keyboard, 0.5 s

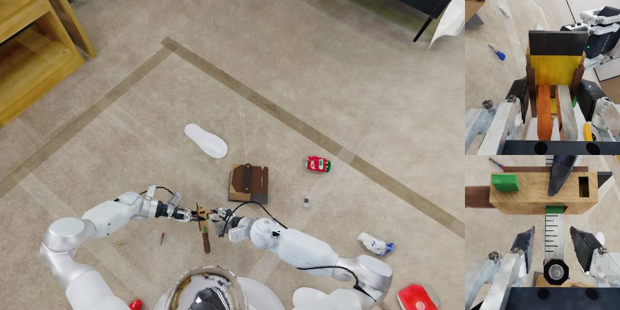R -60 1282 326, -65 66 38, -12 -58 80, 39. L -99 1280 318, 96 25 -12, 15 -82 -55, 44. Camera 1531, 2 90 43, 100 -2 0

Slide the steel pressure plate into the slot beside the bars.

R> d45 r25 s14 k1 e3 j2 z6 L> x44
